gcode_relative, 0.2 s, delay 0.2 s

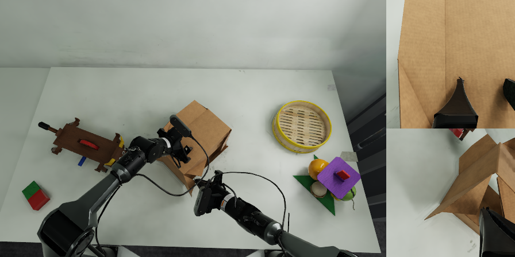R 246 -24 120, 57 64 -52, 79 -25 56, 0. L 370 30 157, 40 -42 -82, -74 -68 -1, 54. Camera 62 -21 943, 42 2 -91, 2 -100 -2

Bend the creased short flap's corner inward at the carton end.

T1 G91 G1 X0.3 Y-0.3 Z0.1
T2 G91 G1 X0.6 Y0.5 Z0.6 A0.0 B0.0 C0.0 S53.8
